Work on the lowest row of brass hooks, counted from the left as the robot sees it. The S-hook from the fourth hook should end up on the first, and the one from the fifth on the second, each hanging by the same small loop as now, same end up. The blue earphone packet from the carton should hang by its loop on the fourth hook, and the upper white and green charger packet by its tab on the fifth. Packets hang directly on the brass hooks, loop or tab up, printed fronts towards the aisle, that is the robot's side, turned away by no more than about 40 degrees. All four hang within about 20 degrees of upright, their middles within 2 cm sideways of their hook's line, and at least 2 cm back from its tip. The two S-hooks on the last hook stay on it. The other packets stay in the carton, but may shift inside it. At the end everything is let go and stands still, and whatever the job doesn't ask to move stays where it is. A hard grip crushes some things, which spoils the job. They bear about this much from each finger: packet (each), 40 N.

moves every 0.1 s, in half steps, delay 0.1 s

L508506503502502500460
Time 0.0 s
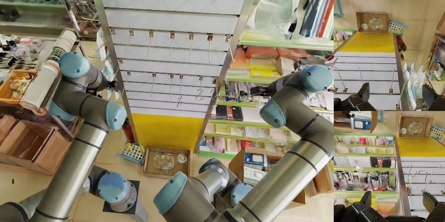C557 R606664379505586550400500509088 L438670392503589545400499507087

L514514505504502500460
L537532511508506501460
L551546516510508501466
L578568524516512503480
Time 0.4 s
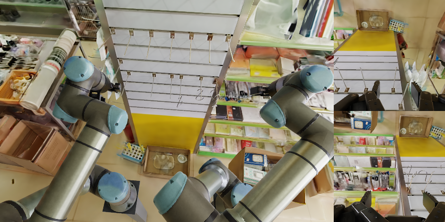C557 R606664379505586550400500509088 L442674394503588548400499510050

L591580529518512501492
L605592530522514502500
L607594531522516502500
L609596531522516502500
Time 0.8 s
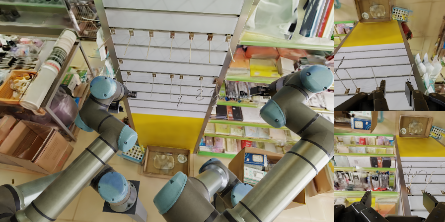C557 R606664379505586550400500509088 L459689399507581558402496517035

L607594533522516502500
L607596533520516502500
L609596531522516502500
L609598531522516502500
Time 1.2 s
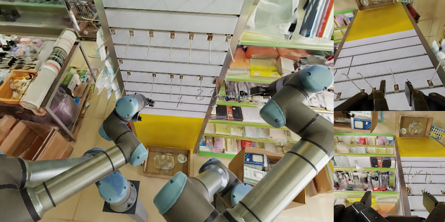C557 R606664379505586550400500509088 L479706405512572568404492526035

L609598531522516502500
L605598534526514502500
L605596534530514502500
L597588532536512499500
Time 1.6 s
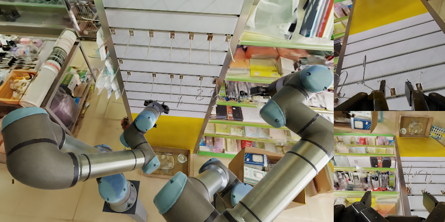C557 R606664379505586550400500509088 L499724411519561577407486534035

L564558523526508498500
L558554521528506496500
L537534515520504498500
L552552520534504495500
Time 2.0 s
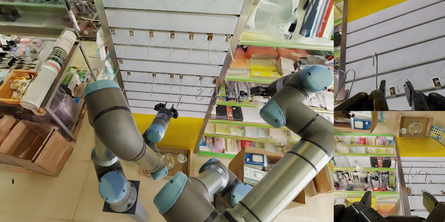C557 R606664379505586550400500509088 L511735416524545586408482535035

L552546526543504490500
L556554525549504488500
L542542521543502490500
L523522512530500494500
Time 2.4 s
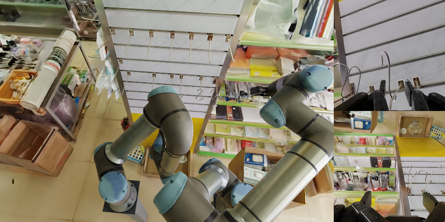C557 R606664379505586550400500509088 L521743420528520594408478532035

L515516509520500496500
L506506503508500497500
L502504502
hold
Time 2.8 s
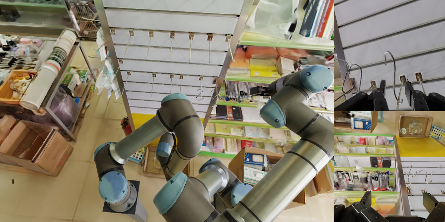C557 R606664379505586550400500509088 L523746421528509595407477530035

hold
hold
L503500508
L505500516
L511500535
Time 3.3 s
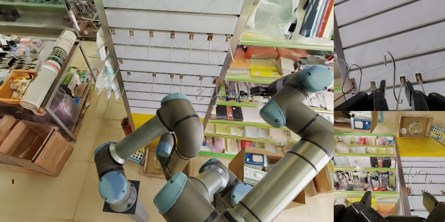C557 R606664379505586550400500509088 L523746422528509595407477530035

L514500549
L517500555
L516500549
L511500537500500502464
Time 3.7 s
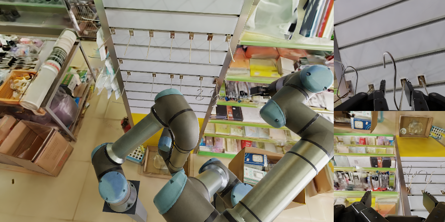C557 R606664379505586550400500509088 L526746430528509595407477530035

L508500529500500502464
L505500514500500500466
L502498506502500498481
L500498500502500500495
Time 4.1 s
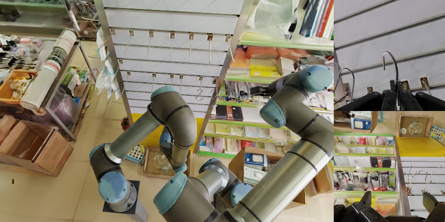C557 R606664379505586550400500509088 L527746435528509595407477530004

L500500500500500500495
L500502500500500500495
hold
hold
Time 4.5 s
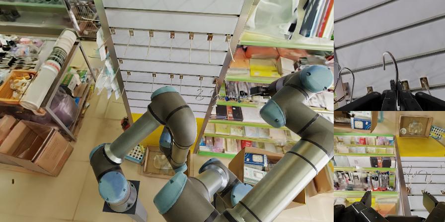C557 R606664379505586550400500509088 L527746435528509596407477530004

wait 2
L502492498
L502482496500502500495
L503474490500514500495
L507476485500524500495
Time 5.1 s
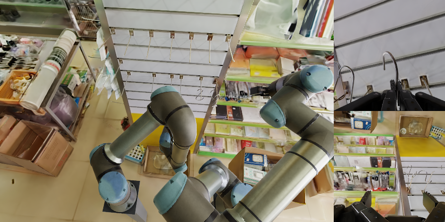C557 R606664379505586550400500509088 L527745434529509595408477531004

L501482468500526500495
L500488452500520500495
L492492424498516500495
L490494408496516500495
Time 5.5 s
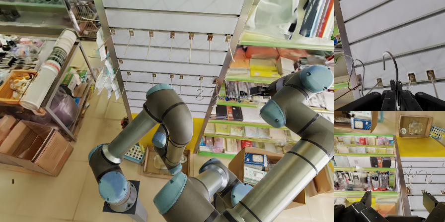C557 R606664379505586550400500509088 L527742428542509590413476543004

L468496422496512500495
L450496448498508500495
L410500483
L386500499498502502495
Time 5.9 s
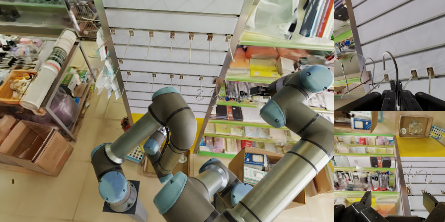C557 R606664379505586550400500509088 L521742416549511587416477550004

L355500514
L347498515
L339500515498500500495
L339500515
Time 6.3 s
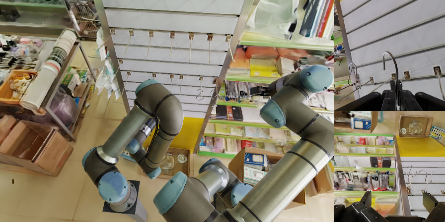C557 R606664379505586550400500509088 L495742417549512586417477550004

L339500515496500500495
L339496517
L343494515
L343494515500500502495
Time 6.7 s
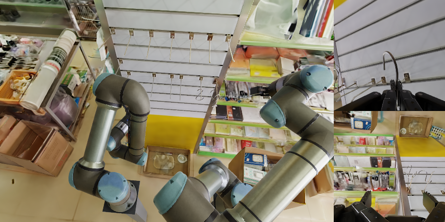C557 R606664379505586550400500509088 L466742420549515586417478551004

L365494521
L386494527
L428496524
L451496518
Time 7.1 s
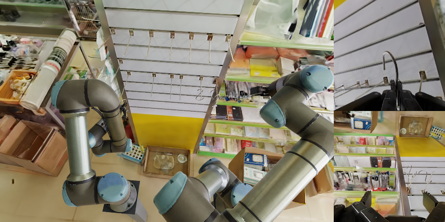C557 R606664379505586550400500509088 L442742424549515586417477551004

L483498509
L492496505
hold
hold
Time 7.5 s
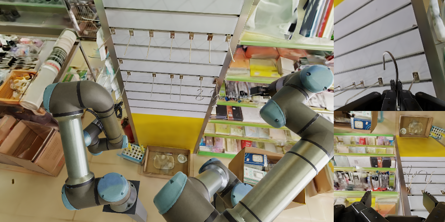C557 R606664379505586550400500509088 L438742426549515586417477551004

L503498508
L503498516504500498496
L507498540508500495496
L511500555510500495496
L514502571508500497496
L514502575
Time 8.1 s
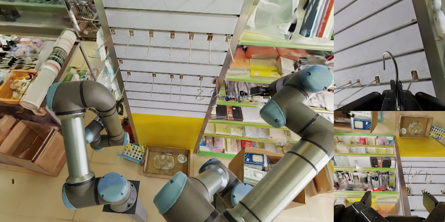C557 R606664379505586550400500509088 L439741433549510587417477550004

L511508565502500498496
L508514551
L504520528
L503520514
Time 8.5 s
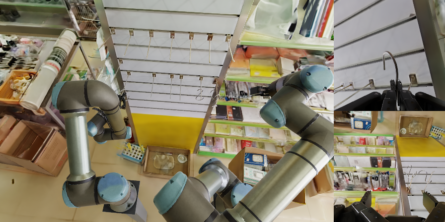C557 R606664379505586550400500509088 L441743444549508587416477550004

L502514502
L500506502
L500502500
hold
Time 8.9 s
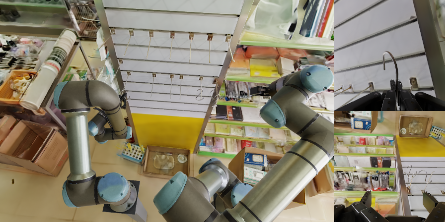C557 R606664379505586550400500509088 L441745445549508587416477550004

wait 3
L500502500500500500532
L500502500500500500532
L495502492500500500531
L491498485500500500519
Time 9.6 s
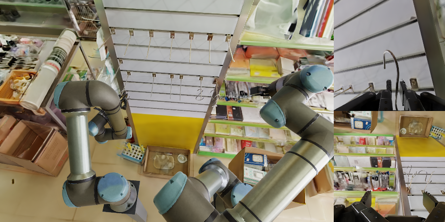C557 R606664379505586550400500509088 L441745445549508587416477550022

L479498462498500502507
L469496446496500502500
L463492437494500504500
L463490437494500502500
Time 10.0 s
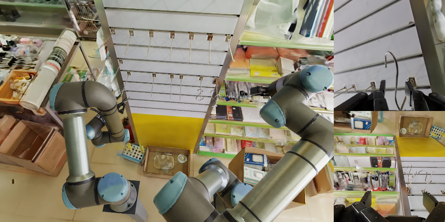C557 R606664379505586550400500509088 L437745438549511587417477550036

L472492452
L481494467
L493496489
L498496494
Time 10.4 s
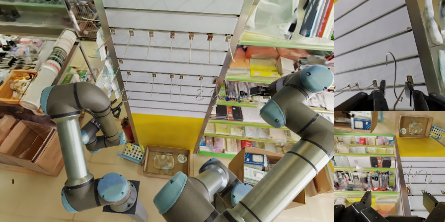C557 R606664379505586550400500509088 L433745430549513586417478551036

hold
hold
hold
hold
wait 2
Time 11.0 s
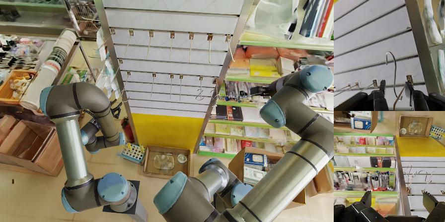C557 R606664379505586550400500509088 L432744430549513586417478551036

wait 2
L512500499
L524500498500500502500
L560500493
L583500489502500504500
L623500484504502504500
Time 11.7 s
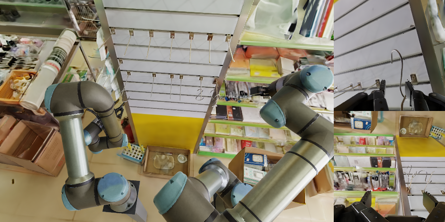C557 R606664379505586550400500509088 L439744429549513586417476550036

L641504482504500506500
L659504479502502504500
L659504479502500504500
L661502479504502504500
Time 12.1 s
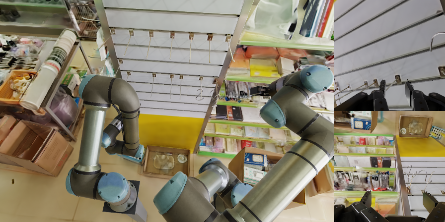C557 R606664379505586550400500509088 L465743426549512587418472550036

L661504479504500506500
L661502479504500506500
L659504479504500506500
L661502479504502506500
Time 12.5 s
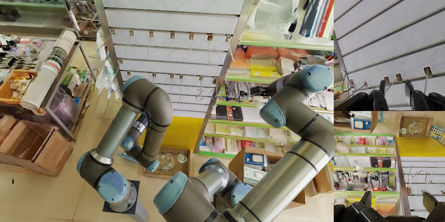C557 R606664379505586550400500509088 L494743422549510587419468549036

L661502481504502506500
L661498483504502504500
L659500487504500504500
L652498514
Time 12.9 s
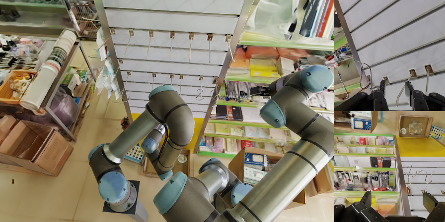C557 R606664379505586550400500509088 L524743419549509587421464549036

L642498541502500504500
L610496567
L586498573
L549498560
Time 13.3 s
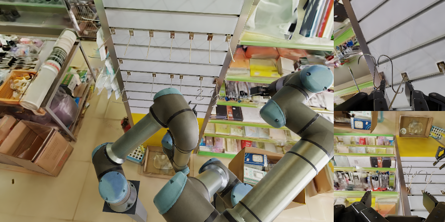C557 R606664379505586550400500509088 L548743426549509587421462549036

L534498541
L511502517
L505502508
L500504500
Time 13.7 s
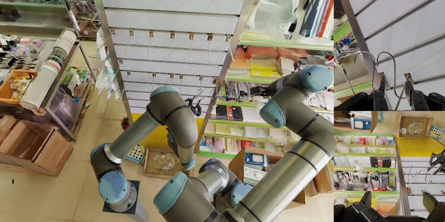C557 R606664379505586550400500509088 L553742433549509587421462549036

L500504500
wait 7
L503502510
L507502517
L515506537
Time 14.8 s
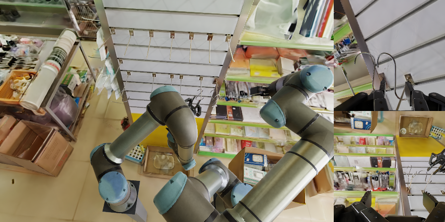C557 R606664379505586550400500509088 L554743434549509587421462549036

L522508548
L525508554
L524506548
L519504537500500498464
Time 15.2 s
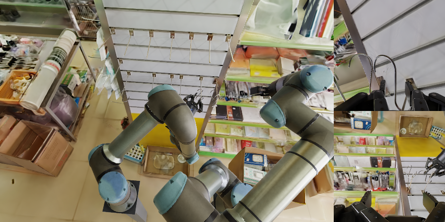C557 R606664379505586550400500509088 L558744442549509587421462549036

L514502527500500498464
L505502514500500498466
L500500506500500500481
L498502500500500500495
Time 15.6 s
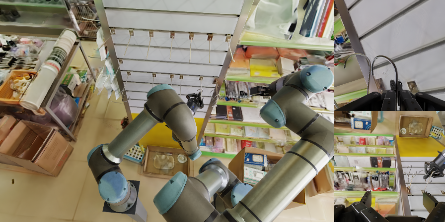C557 R606664379505586550400500509088 L560745446549509587421463549004

L498502500500500500495
hold
L500492498
L500484494
L500478470
L498478448
L495478420
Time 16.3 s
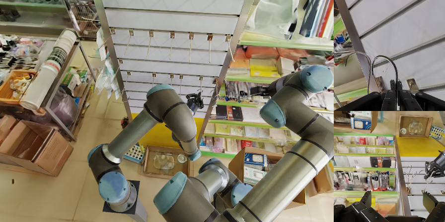C557 R606664379505586550400500509088 L560743443549509587421463549004

L494478408
L493480388
L488482383498500500495
L478486397
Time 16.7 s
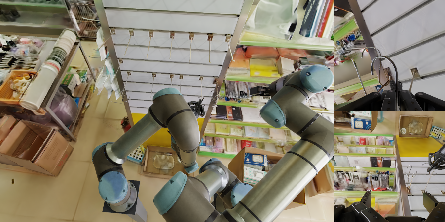C557 R606664379505586550400500509088 L558740426549509587421462549004

L469486420496500500495
L444494458
L424496480496500500496
L390500503
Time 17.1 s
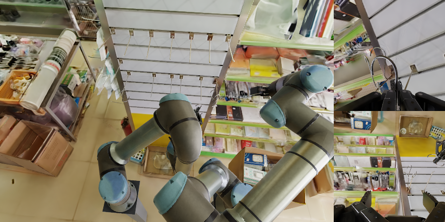C557 R606664379505586550400500509088 L551739413549512586421463549004

L370502509
L355502514498500500496
L353506514
L353506514
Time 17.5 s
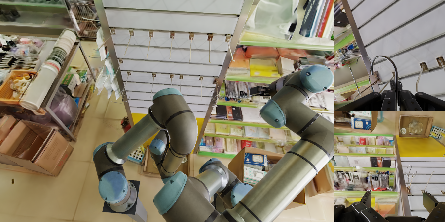C557 R606664379505586550400500509088 L527740415549513586422463550004

L353506514498500502496
L355504514
L357504516
L381504520
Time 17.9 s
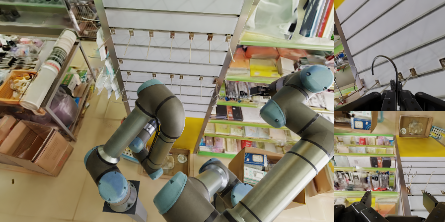C557 R606664379505586550400500509088 L501741417549515586422463550004

L402502524
L440500521
L459496517
L485496509
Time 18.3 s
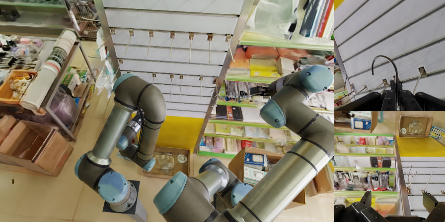C557 R606664379505586550400500509088 L484742421549515586422463551004

L492496505
hold
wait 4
L501498510
L503498518502500498496
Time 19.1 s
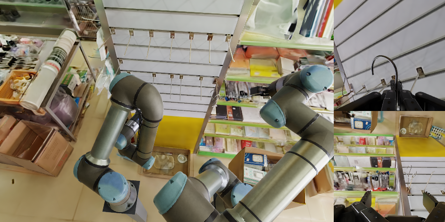C557 R606664379505586550400500509088 L483742422549515586422463550004

L505498540506500496496
L506500554508500495496
L506504572506500496496
L506506574
